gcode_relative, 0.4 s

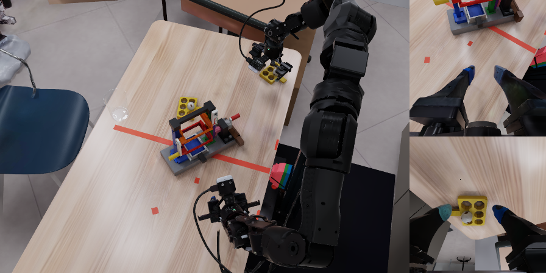R 183 -366 35, 1 0 -100, 88 -48 1, 81. L 196 175 94, 42 -64 -64, -84 -55 0, 35. Camera 99 646 1151, 16 -52 -84, -95 -30 0

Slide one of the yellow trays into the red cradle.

T1 G91 G1 X-0.2 Y-0.2 Z-13.4 A0.1 B0.0 C0.3 S39.5
T2 G91 G1 X0.0 Y0.0 Z0.0 A0.0 B0.0 C0.0 S35.9
